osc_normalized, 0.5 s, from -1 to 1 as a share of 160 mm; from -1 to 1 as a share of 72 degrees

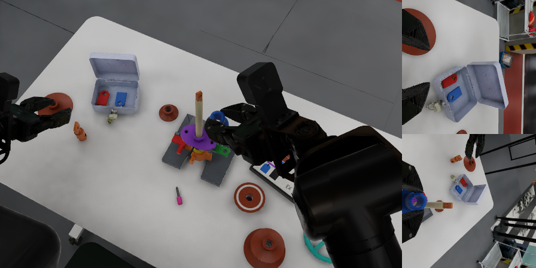R 486 -65 319, 30 70 -65, 92 -40 -1, 28. L 433 358 95, 78 2 -62, 3 -100 1, 51. Camera 157 -213 954, 40 22 -89, 49 -87 0

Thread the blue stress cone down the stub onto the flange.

[0.063, 0.030, 0.130, 0.002, 0.001, 0.049, 0.71, -0.102, 0.331, -0.122, 0.001, 0.004, 0.158, -0.08]
